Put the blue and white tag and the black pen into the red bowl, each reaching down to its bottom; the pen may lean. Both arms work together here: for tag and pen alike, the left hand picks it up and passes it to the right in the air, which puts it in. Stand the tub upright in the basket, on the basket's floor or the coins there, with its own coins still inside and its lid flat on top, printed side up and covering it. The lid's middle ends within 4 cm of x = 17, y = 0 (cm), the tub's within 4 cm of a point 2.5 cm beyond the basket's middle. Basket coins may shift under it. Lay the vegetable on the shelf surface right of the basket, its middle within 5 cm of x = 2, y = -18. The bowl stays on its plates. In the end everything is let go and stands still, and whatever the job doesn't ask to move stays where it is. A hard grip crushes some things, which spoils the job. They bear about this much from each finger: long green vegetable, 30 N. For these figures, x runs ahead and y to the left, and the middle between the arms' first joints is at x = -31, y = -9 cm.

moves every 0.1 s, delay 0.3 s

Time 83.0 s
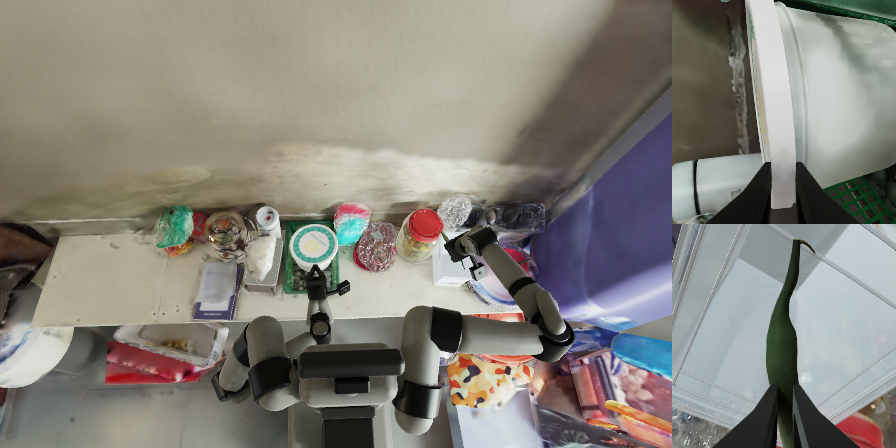C562 R602787378501594534411516458008e615706291 L487808372491528596503596472013e433774276

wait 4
R500500500500500500519 L500500500500499500487
R500500500500500500519 L500500500500500500487
R500500500500500500512
hold
hold
hold
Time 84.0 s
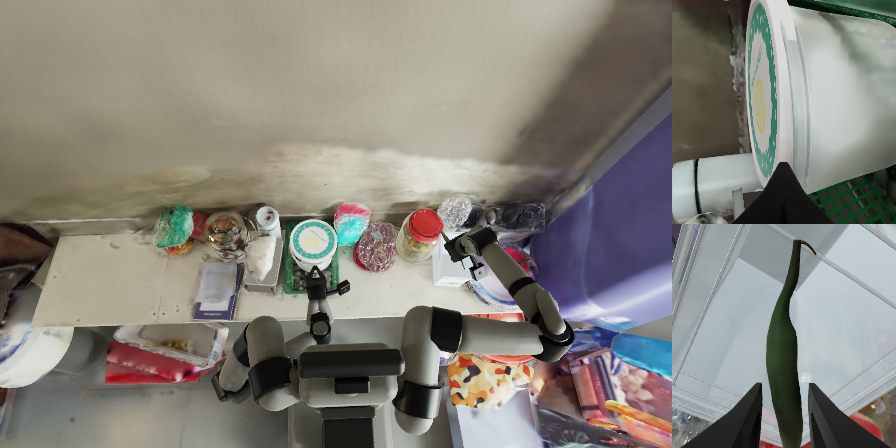C562 R602787378501594534411516458026e615706291 L487808372491527596503596473000e433774276

hold
R500501500 L498498501
R500503500 L497496502
R500503500 L497496502
R500503500 L498500502
R500503499 L498505502
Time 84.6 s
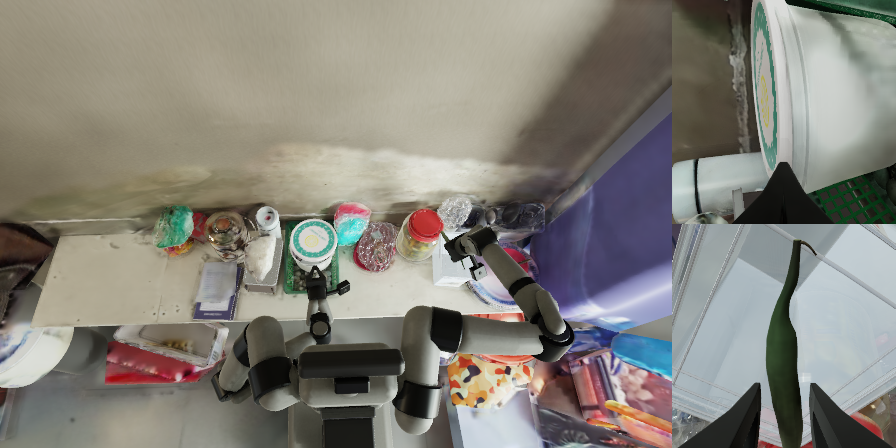C562 R602787378501594534411516458026e615706291 L486808372491527596502596473000e433774276

R501502500 L499506501
R501502499 L501505498e503504494
R500502499 L501504498e503503494
L501503498
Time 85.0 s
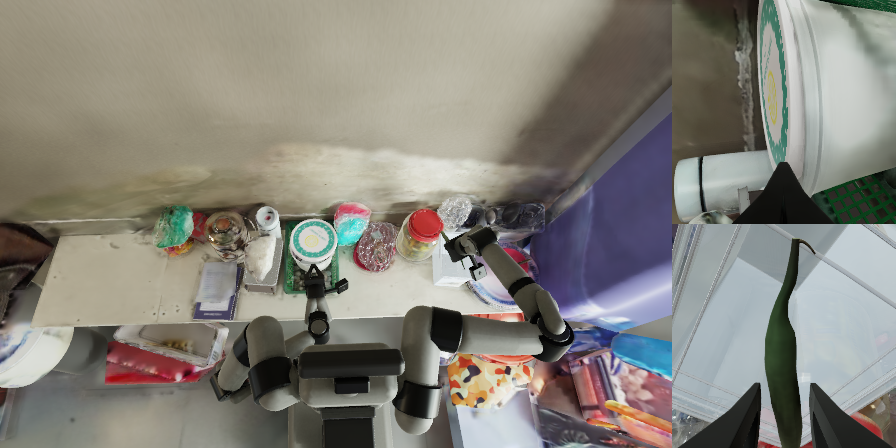C562 R601787378501594534411516458026e615706291 L485807373490526596502597474000e433774276

L502501499
hold
hold
hold
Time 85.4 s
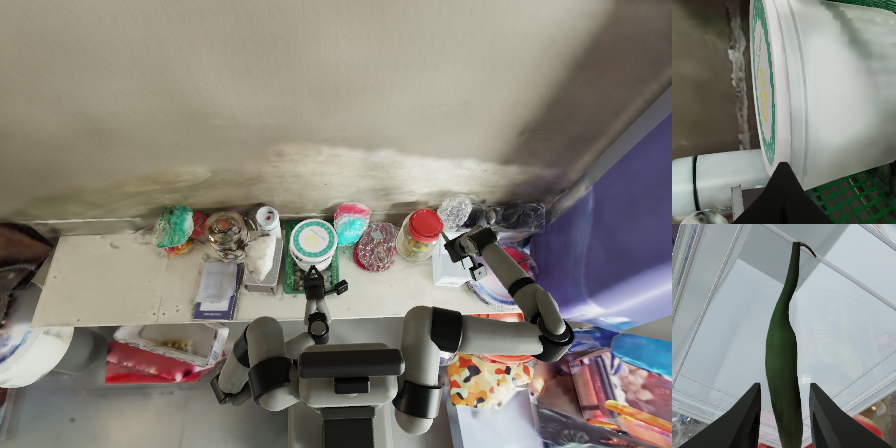C562 R602788378501594534411516458026e615706291 L485809373490527596502596473000e433774275

hold
R500500500500500500495
R500500500500500500495
R500500500500500500494
R500500500500500500494
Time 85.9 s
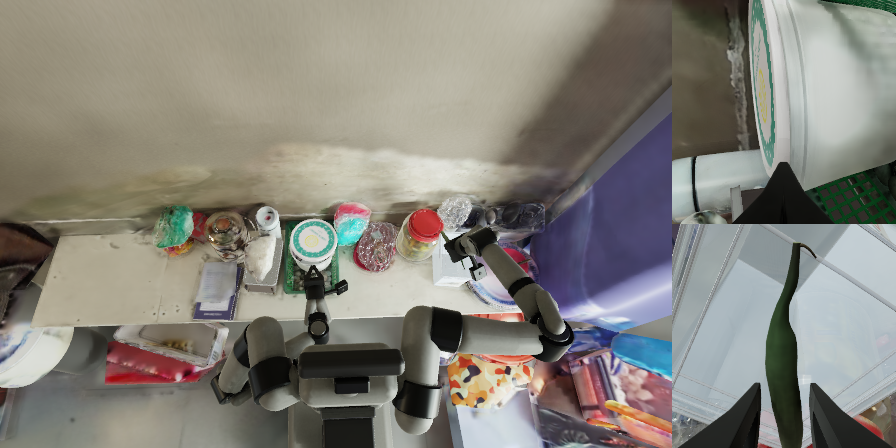C562 R602788378501594534411516458025e615706291 L485809373490527596502596473000e433774275

R500500500500500500494
R500500500500500500494
R500500500500500500495
hold
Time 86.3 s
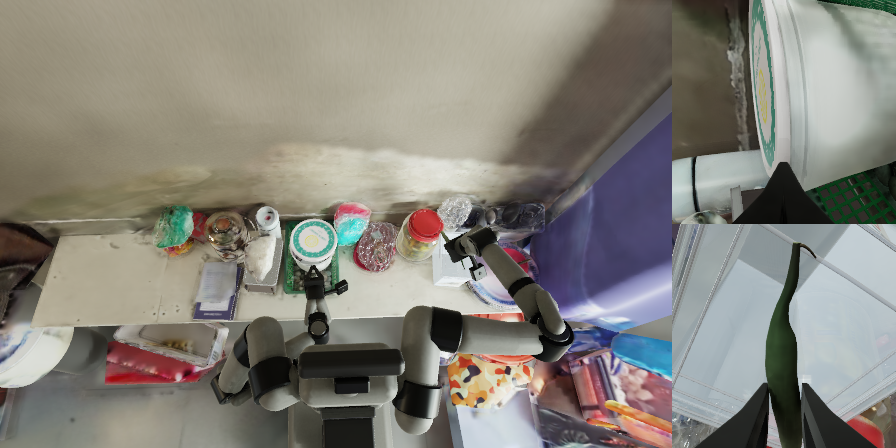C562 R602788378501594534411516458015e615706291 L485809373490527596502596473000e433774275

hold
hold
hold
hold
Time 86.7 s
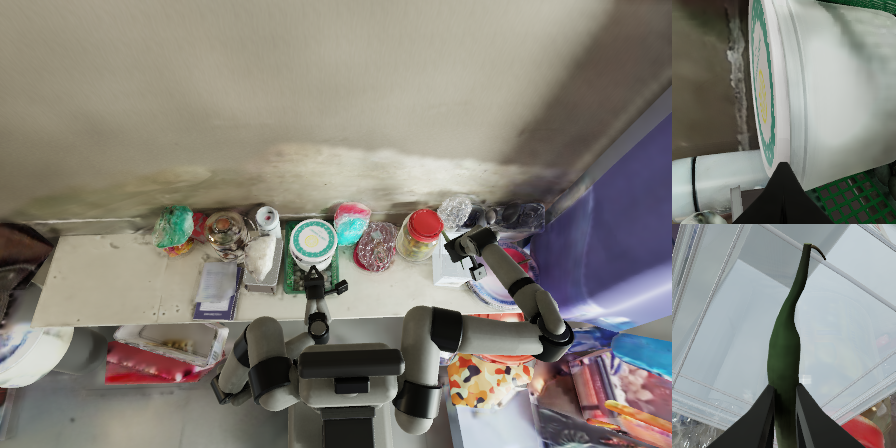C562 R602788378501594534411516458011e615706291 L485809373490527596502596473000e433774275

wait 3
R492483498499500501500 L500486506495500500500
R484465496499501502500 L500472512490500499500
R472469495499502502500 L498472520490499500500
R470481496499503501500 L495488523490499501500
R465496491497503502500 L498501518487500500500
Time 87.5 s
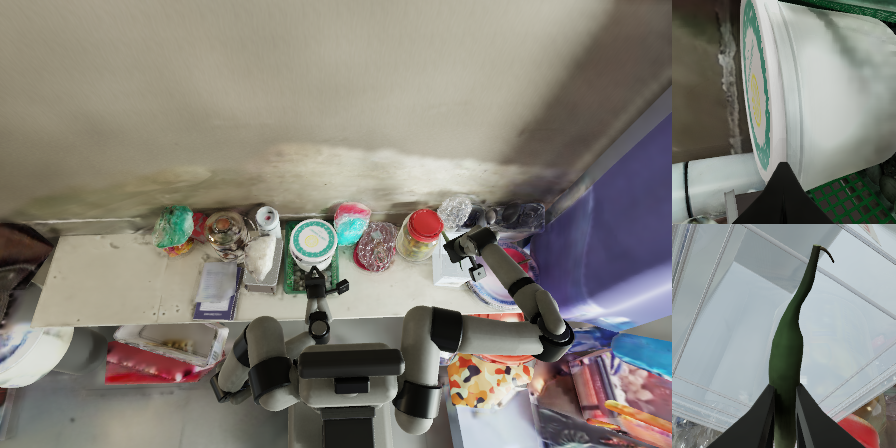C562 R598784376498595532410513458011e615705291 L487805373492537593505593464000e432773278

R461501489497502503500 L500504516486500500500
R462498492498502503500 L498502518487500500500
R463495494498502503500 L499501518487500500500e501491520
R463501493498502502500 L498502518487499500500
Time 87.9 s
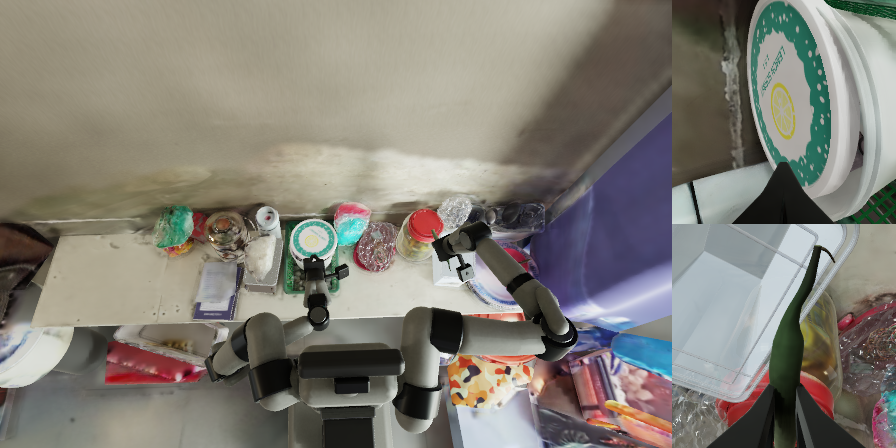C562 R586781373499596529408510463011e614702291 L485802381492551585505586449000e429767289

R462505492498501502500 L498500520488499500500
R462506493498501502500e500517509 L498499521488500499500
R464509495499501502500e499521510 L498500520487500500500
R465515494499501502500 L497500520487499500500
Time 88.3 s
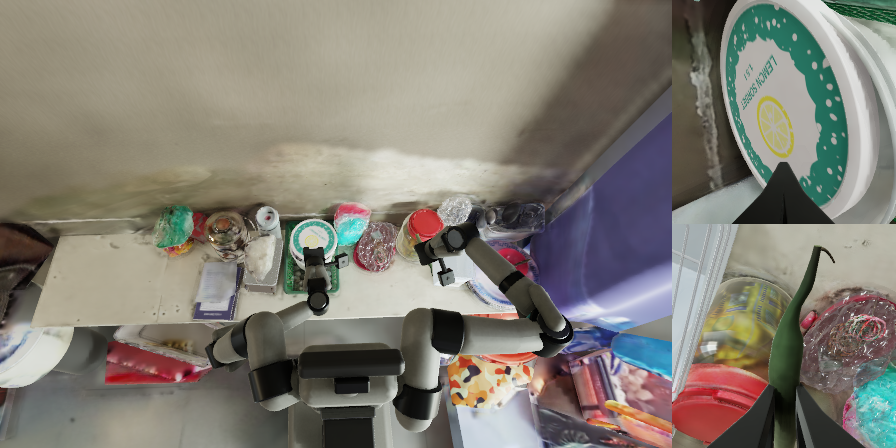C562 R572782369498597526406507466011e613705293 L486804387493567574507574433000e430763297

R467522489497501502500 L499499520487500499500
R467522492 L498504517493500500500
R469522495 L498510512497499500500
R470525493499500501500 L499517506
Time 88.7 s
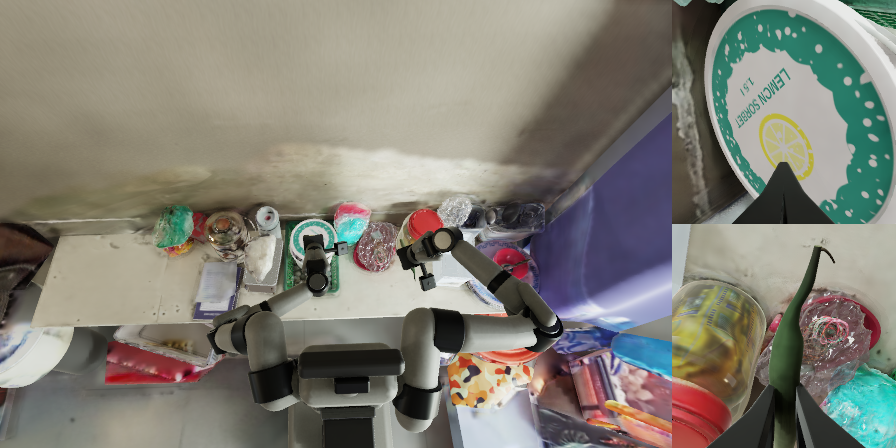C562 R561786367498597525406506467011e613711297 L486805393494579561508562422000e431760304

R470525492 L498513503
R471525494499500501500 L497509502
R473526495 L498507502
R473527495 L497506502
